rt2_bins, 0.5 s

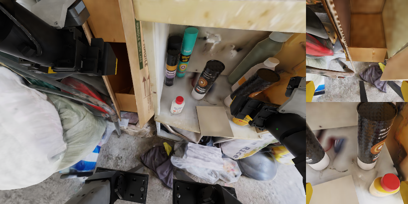R 273 -269 181, 82 -19 -53, -22 -98 0, 93. L 270 189 302, 47 -1 -88, 0 -100 1, 93. Camera 108 12 454, 48 10 -87, 11 -99 -6

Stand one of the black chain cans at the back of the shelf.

0 141 117 117 129 129 117 0 128 128 128 128 128 128 0
